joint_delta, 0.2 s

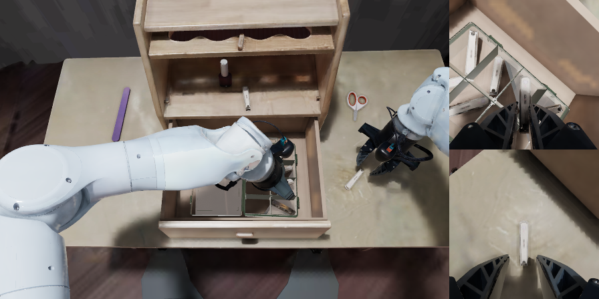R joints -3 -48 -32 -50 22 -48 72, 452 -327 63, -26 23 -94, 67 74 0, 30. L joints 7 -72 15 -88 -119 47 22, 389 -97 91, 2 -38 -92, -76 -61 23, 13. Camera 150 -9 867, 39 5 -92, 2 -100 -5

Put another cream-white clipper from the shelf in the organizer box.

R500500500500500500500499 L493485539517506470470487
